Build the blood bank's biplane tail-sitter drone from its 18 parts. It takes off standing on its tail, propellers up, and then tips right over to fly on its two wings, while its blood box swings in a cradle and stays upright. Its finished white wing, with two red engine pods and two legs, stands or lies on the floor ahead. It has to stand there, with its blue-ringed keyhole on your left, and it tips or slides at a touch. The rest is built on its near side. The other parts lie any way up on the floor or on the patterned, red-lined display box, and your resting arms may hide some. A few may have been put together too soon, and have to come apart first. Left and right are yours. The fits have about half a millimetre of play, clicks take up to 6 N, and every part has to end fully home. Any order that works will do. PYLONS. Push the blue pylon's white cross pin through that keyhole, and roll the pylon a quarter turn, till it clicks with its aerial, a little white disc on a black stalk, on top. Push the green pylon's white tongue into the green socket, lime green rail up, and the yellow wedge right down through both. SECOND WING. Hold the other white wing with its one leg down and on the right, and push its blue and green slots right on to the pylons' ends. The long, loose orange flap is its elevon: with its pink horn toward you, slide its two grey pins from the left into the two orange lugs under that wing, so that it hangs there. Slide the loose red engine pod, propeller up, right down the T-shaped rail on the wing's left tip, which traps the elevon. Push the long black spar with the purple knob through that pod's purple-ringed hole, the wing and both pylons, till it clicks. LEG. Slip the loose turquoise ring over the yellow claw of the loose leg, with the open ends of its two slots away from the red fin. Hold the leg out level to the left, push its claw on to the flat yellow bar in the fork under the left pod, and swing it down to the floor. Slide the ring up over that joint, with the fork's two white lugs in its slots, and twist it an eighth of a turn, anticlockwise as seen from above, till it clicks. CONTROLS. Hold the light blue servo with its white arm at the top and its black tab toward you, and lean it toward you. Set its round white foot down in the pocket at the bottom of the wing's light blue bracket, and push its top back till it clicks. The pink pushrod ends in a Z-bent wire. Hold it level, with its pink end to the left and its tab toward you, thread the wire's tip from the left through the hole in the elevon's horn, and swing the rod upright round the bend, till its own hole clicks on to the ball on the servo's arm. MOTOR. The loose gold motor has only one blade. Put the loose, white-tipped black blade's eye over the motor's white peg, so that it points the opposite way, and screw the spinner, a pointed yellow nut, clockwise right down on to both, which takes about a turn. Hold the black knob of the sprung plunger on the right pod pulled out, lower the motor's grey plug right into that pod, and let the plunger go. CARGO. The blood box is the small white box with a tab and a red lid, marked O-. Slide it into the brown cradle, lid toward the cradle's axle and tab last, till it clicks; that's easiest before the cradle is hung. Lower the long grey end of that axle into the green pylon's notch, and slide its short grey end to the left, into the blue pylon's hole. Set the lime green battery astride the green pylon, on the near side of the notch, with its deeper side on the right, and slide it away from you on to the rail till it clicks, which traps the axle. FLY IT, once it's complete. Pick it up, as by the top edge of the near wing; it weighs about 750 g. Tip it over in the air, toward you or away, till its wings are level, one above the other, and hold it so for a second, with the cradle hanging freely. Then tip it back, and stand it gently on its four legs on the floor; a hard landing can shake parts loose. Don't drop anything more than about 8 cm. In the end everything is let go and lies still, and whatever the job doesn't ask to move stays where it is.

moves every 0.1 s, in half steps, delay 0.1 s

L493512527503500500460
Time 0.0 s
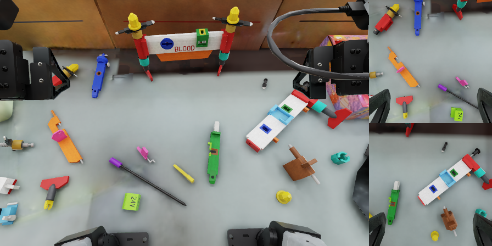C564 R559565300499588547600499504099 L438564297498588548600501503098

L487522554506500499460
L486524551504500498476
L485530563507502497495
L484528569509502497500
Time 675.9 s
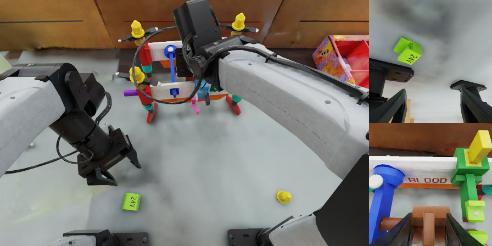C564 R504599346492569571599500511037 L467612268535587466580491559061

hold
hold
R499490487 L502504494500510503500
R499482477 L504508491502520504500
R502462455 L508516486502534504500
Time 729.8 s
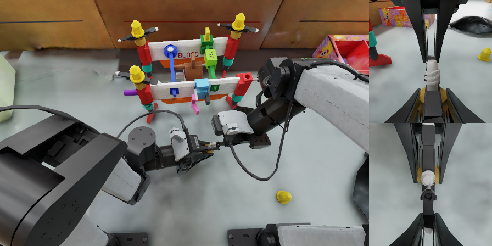C564 R527618287451586485477504597014 L518622286596519522523496403028

R497506498
R497504498
hold
hold
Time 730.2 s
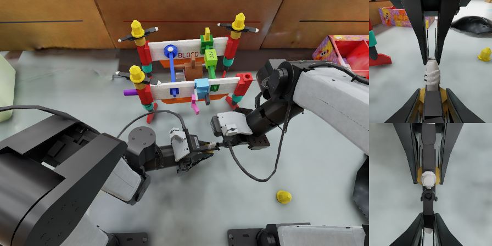C564 R527619287451586485478504597014 L518622286596519522523496403028

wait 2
R498502499
R498504499499500504490
R498504499
R497504500
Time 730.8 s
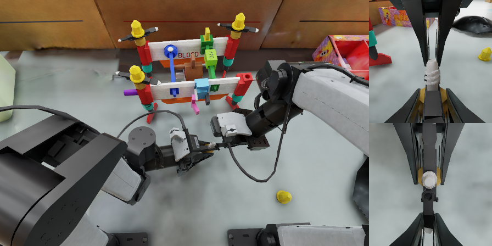C564 R527619286450586485478504597014 L518623286596519522523496403028

R497504500
R499506502
R499506502
R499506502
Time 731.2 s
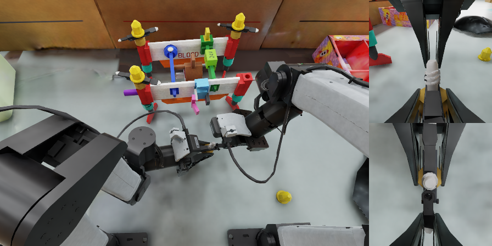C564 R526619286450585485478504597014 L518623286596519522523496403028

R499506502
R498506503499500504490
R496508502
R497512500499500502490
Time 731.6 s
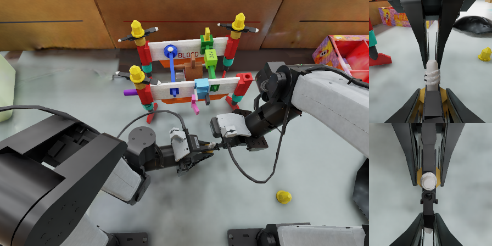C564 R526620286449585486478503598014 L518623286596519522523496403028

R498512499
R498508499
R500508500
R500506500
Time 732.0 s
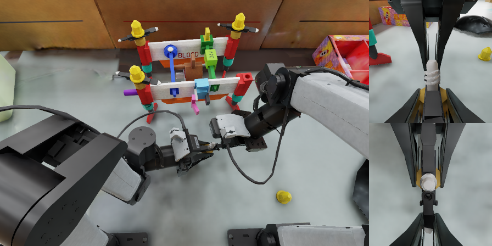C564 R526620286449585486478503598014 L518623286596520522523496403028

R500506500
R500506500
R500506500
R500506500
R500506500
R500504500
hold
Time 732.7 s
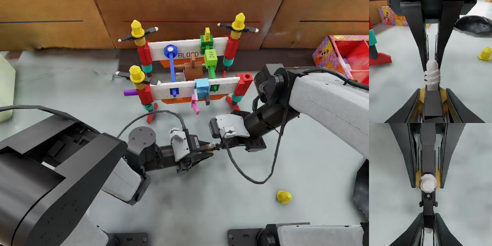C564 R526621286449585485478504597014 L518623286596520522523496403028

hold
hold
R503500500501500498523
R502500501501500498523
R503500500501500498518
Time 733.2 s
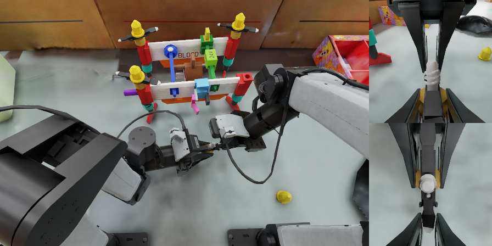C564 R526621286449585485478504598026 L518623286596520522523496403028

hold
hold
hold
hold
hold
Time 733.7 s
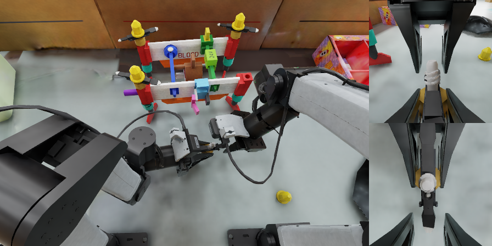C564 R526621286449585485478504598035 L518623286596520522523496403028

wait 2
R512480504
R527462507
R530450509495512497500
R530448509493520493500
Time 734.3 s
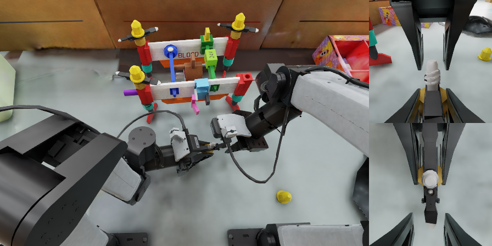C564 R528620287449585485479505598035 L518623286596519522523496403028

R523460499488530489513
R520470492483540486513
R523474492481546485507
R527478492481550485500
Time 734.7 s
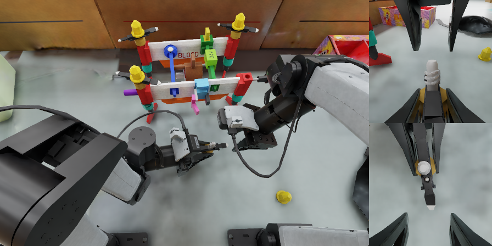C564 R531615287452587488493510599048 L518623286596519522523496403028

R530482492481552485500
R532484488483554483500
R533488484481554485500
R535492478481554485500
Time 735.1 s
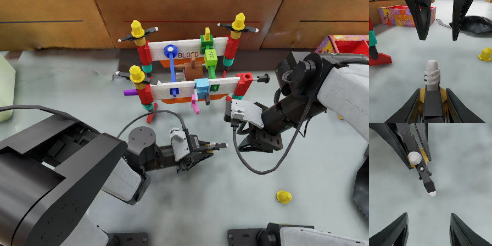C564 R534613287456589492515517597048 L518623286596519522523496403028

R539494476480554486500
R540496474481554485500
R540496474481554485500
R539498471483554486500
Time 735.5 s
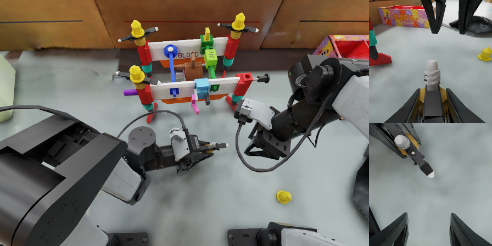C564 R539612284462592496545523587048 L518623286596519522523496403028

R541498473483554486500
R542500471485554487500
R542500471485552487500
R542502468485552487500
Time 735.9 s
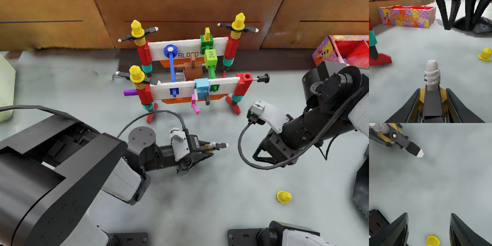C564 R545612281467594498567525570048 L518623286596519522523496403028

R542502468486552488500 L504500501502494504490
R542504468486554488500 L508500503503486507490
R540506467488554486500 L513500502506478509490
R539506469488552486500 L513502502506470512490
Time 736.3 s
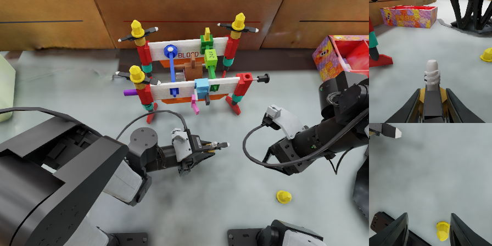C564 R552613277472596500585524547048 L520622286595520525526498403027

R539508469489552488500 L510506507507464515490
R541508470489552488500 L507502515508460513490
R538510470490552486500 L503502519508456513490
R535510471492552487500 L502508518506454512490
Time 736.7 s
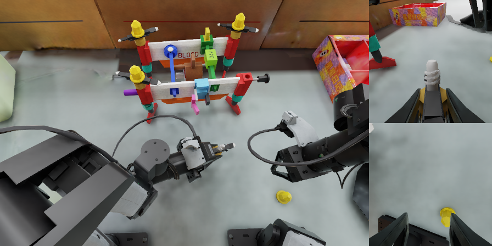C564 R558615272478598501595521522048 L524622285590523537537506407027

R534510472492554487500 L501508520506454512490
R536512474493554485500 L498506520508452510490
R533512477495554487500 L496502524509450509490
R530514477496554485500 L497500525510450507490
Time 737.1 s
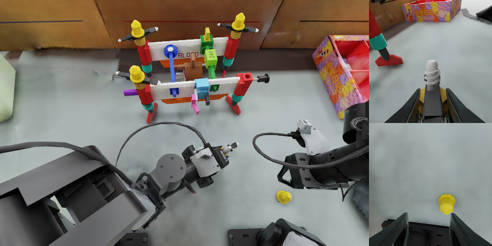C564 R562617267483599500598517494048 L527623284582526552550513414027

R528516481496554485500 L497498525511450505490
R527516482497554483500 L498498528512450504490
R526518484497554483500 L499500526510450502490
R524518487499552484500 L496496527512452501490
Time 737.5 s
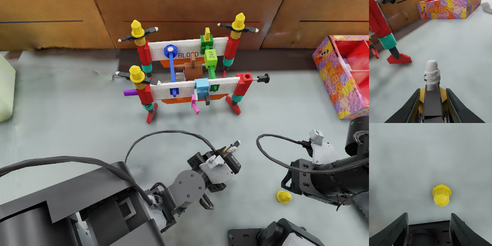C564 R565620263489599500594511468048 L530623285570526567563521425028

R522512493499540487500 L491492523509462497490
R519510497501536488500 L488494521509464497490
R516510499502534487500 L490496518508468496490
R512512496502534487500 L498494513508470496490
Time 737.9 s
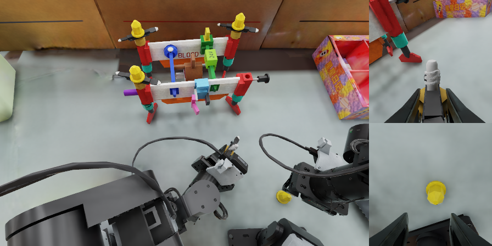C564 R567623260493600499586506450048 L531623286559523578574525437028

R513508499502528490500 L496492512508474496490
R514508500502528490500 L495494511508474496490
R512508501501528488500 L493498510507474497490
R510506502502520490500 L494498508504480498490
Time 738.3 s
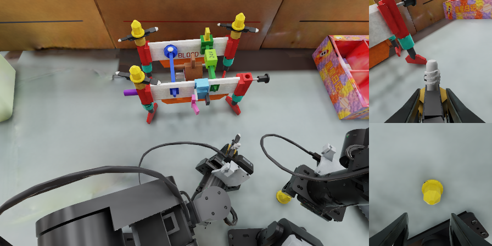C564 R567625259496600499578503438048 L533623287551519584579527446028

R511502505503514492500 L493496507502484497490
R511500508503508492500 L488500506500488497490
R511500508502504494500 L492502504500492497490
R511500508502502494500 L493504503500494497490
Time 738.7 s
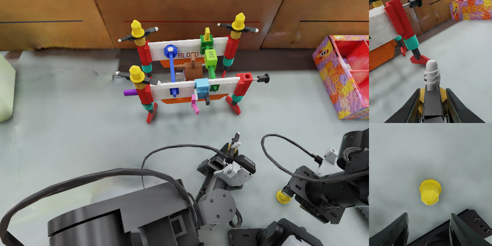C564 R568625258497600499573502432048 L533622288546517587582528450028

R510500507503500495500 L496504502
R508500506 L497502500
R507500505
R503498502
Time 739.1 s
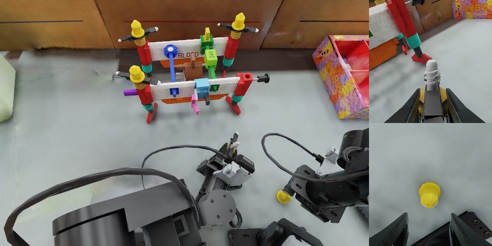C564 R569625259499600500573501432048 L532622288545517588583528452028

hold
hold
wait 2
R498516499
R497532498
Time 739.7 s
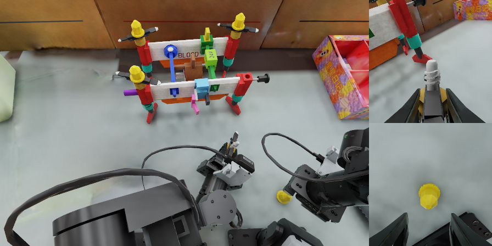C564 R569625259499600501573501432048 L532622288544517588584527453028

R497530498
R500530503
R504528508
R503532507
